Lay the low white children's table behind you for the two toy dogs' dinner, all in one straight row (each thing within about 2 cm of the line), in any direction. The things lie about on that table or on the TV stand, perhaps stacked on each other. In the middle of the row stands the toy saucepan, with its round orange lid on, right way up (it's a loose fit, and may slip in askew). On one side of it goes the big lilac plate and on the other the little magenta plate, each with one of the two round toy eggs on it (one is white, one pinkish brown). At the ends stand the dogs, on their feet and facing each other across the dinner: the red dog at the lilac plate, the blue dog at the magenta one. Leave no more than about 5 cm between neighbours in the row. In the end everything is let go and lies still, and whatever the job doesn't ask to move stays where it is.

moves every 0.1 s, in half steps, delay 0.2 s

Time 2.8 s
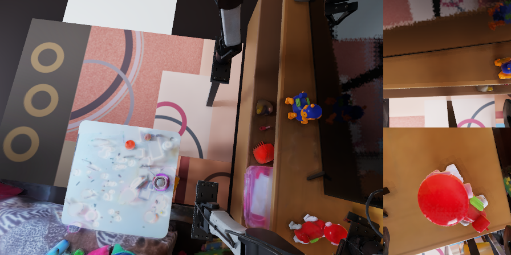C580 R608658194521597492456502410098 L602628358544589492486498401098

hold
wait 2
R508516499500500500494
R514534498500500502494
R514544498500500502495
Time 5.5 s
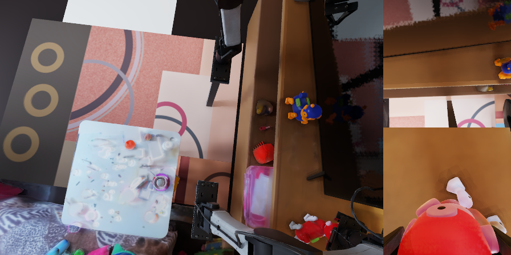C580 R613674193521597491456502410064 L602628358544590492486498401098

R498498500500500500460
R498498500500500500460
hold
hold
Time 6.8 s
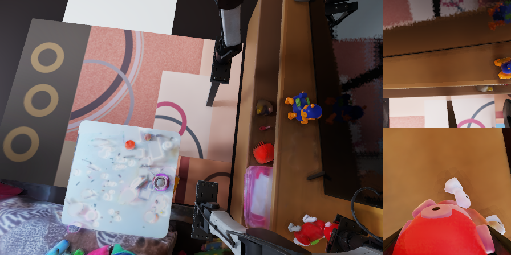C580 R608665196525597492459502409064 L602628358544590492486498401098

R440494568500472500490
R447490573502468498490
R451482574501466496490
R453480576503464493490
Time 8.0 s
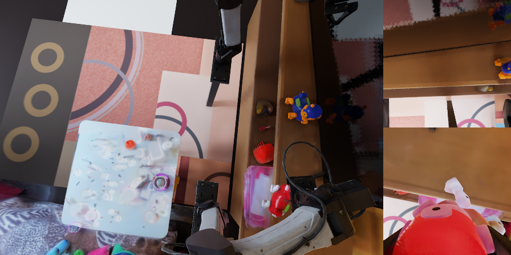C580 R579665227523597503514500401064 L602628358544590492486498401098

R431496561502452500490
R431500561504450499490
R430506559504450501490
R432510559504448501490
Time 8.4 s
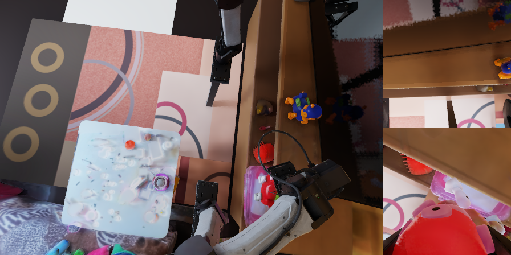C580 R568667237520598508539500408064 L602628358544590492486498401098

R434512559504448499490
R436516559504448499490
R436516557506448499490
R436522555504448499490
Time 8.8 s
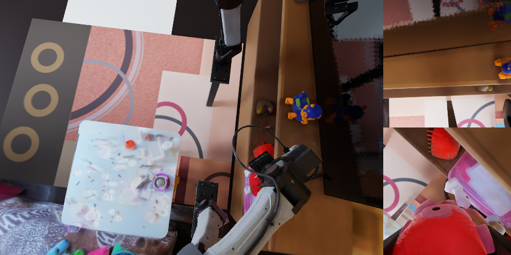C580 R557671245515598512563500422064 L602629358544590492486498401098

R433524553504448499490
R433526551504448501490
R432528547506448501490
R430532543504448501490
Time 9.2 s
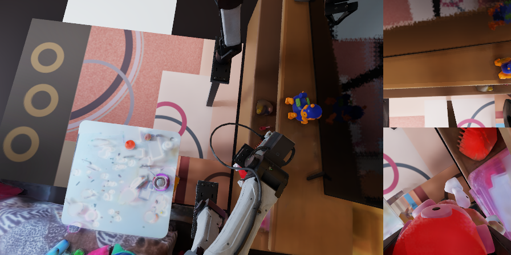C580 R546678253511598515582500443064 L602629358544590492486498401098

R427536540502448502490
R427538538503450504490
R426542534501450504490
R424544530499450504490
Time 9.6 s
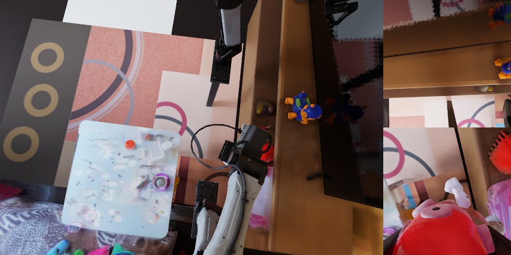C580 R536685259506598518594500467064 L602629358544590492486498401098

R423544528499450504490
R423542526499450504490
R421542524499450504490
R419542523499450506490
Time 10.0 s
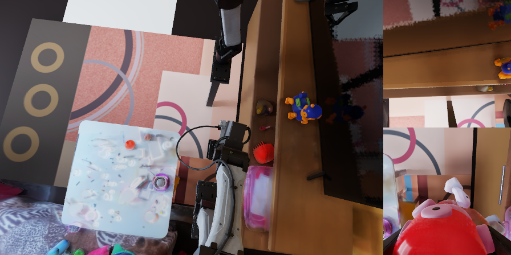C580 R524693263501598518600500493064 L602629358544590492486498401098

R418540521499450506490
R418540519499450504490
R416538517499452504490
R415538515499452504490
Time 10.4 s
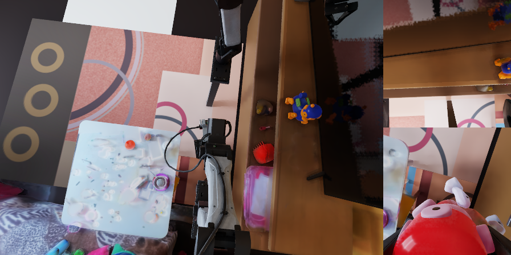C580 R512701267496599516598501520064 L602629358544590492486498401098

R417538513499454504490
R417538511499456504490
R417538511499456506490
R416538509499458506490
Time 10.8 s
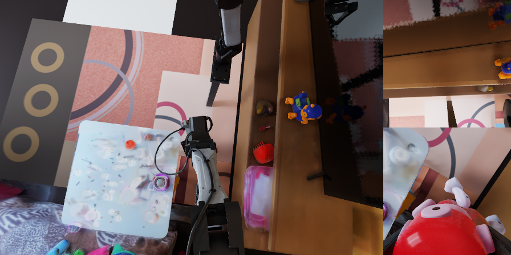C580 R500708269492599514590501543064 L602629358544590492486498401098

R414538509499458506490
R413534512499460506490
R409532516501460506490
R408528522505462507490
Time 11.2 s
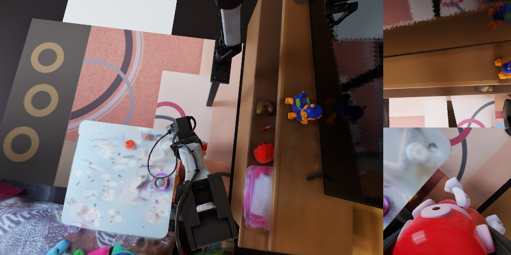C580 R489716267489599509579503562064 L602629358544590492486498401098

R406528521507462507490
R409530512505462507490
R410534506503464508490
R411536500501464508490
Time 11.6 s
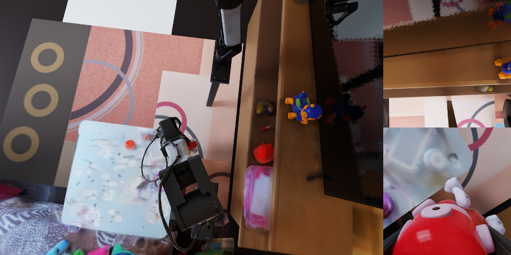C580 R477723268487599507564503576064 L602629358544590492486498401098

R415536497501466508490
R433524500501474508490
R441520501501480508490
R444518503503482508490
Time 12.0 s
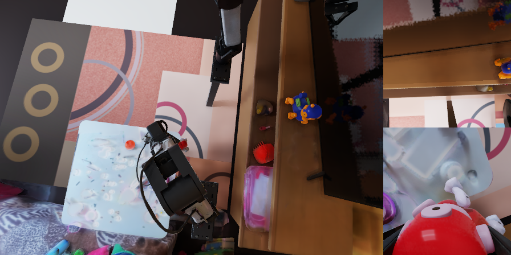C580 R467731265485599504551504586064 L602629358544590492486498401098

R441520501503482508490
R447516500501482508490
R456508503501488508490
R457502511504490510490
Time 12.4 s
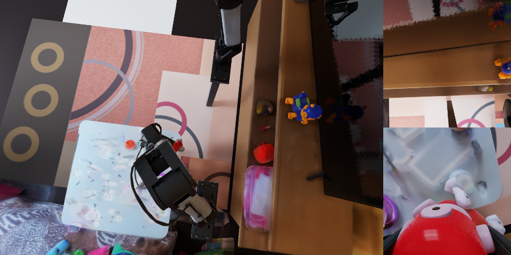C580 R463735264485599503544504590064 L602629358544590492486498401098

R453500513505490509490
R453500513506490511490
R453500513506490511490
R455498511505490509490
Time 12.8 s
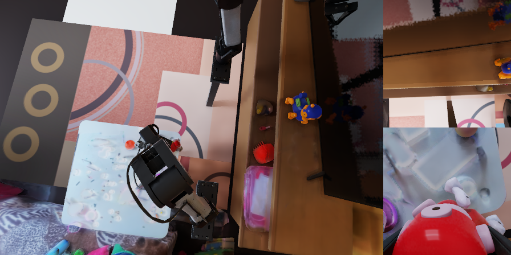C580 R460736264483598504540503591064 L602629358544590492486498401098

R457498509504490510490
R459498510504492510490
R465496511503494508490
R467496511501496508490
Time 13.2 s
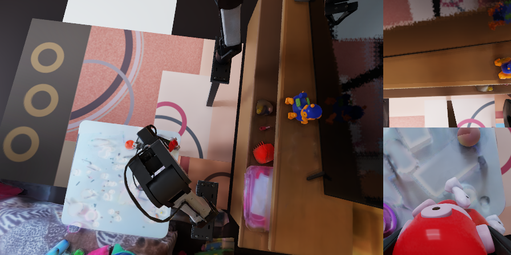C580 R458736264481598506538502593064 L602629358544590492486498401098

R469496509501496506490
R469496509501496506490
R471496509501496506490
R477496506501498506490
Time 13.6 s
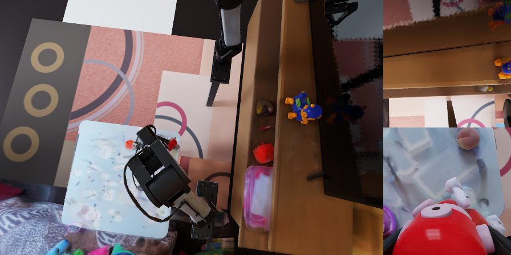C580 R457736265481598506537501593064 L602629358544590492486498401098

R488498502
R494500499
R496500501
R496500503
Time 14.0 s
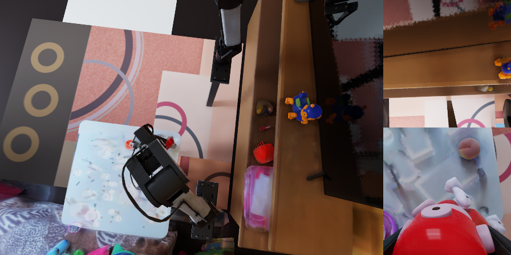C580 R455736265479597506536502593064 L602629358544590492486498401098

hold
hold
hold
hold
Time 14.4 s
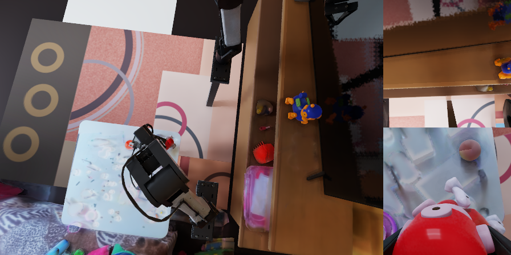C580 R454736266478597506536502593064 L602629358544590492486498401098

R499518494498500498490
R500534490495500497490
R502542486493500495490
R504534487493500495490
R496522499
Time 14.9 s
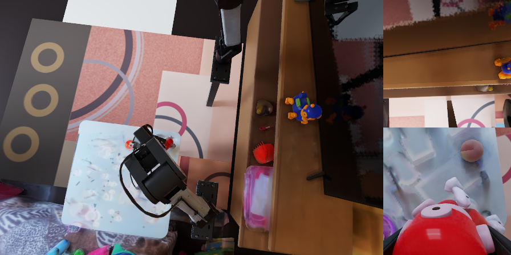C580 R454740264479598504535503593064 L602629358544590492486498401098

R489516508502502502490
R487512508
R494514503
R500516500
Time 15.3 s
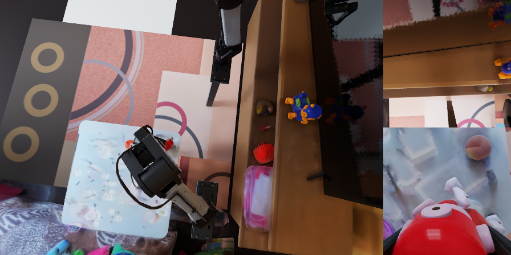C580 R452744265479598505536503593064 L602629358544590492486498401098

R502514500
R499508504502500502490
R495504507505500503490
R497504505
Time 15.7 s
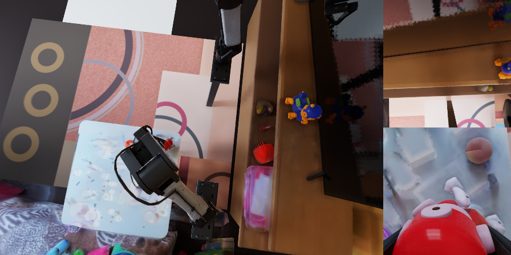C580 R452746265479598505536503593064 L602629358544590492486498401098

R504504499
R505504495
R506502497
R506502497
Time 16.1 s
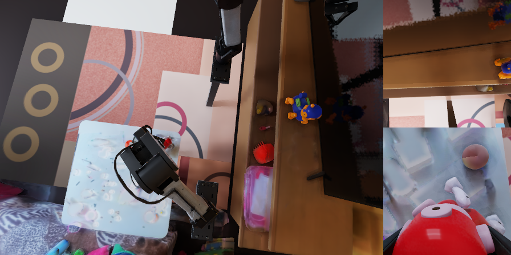C580 R451746266477597507536502593064 L602629358544590492486498401098

R506502497
R506502497500500498523
R506502497500500498523
R504502497500500498519
R504502497
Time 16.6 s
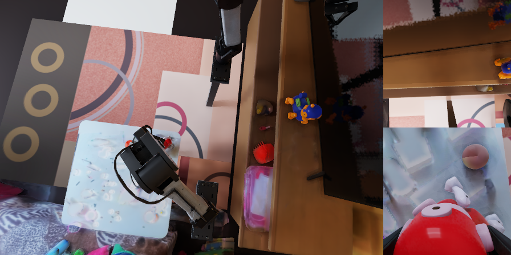C580 R451746266477597507536502593085 L602629358544590492486498401098

R504502497
R504502497
R504502497
R504502497
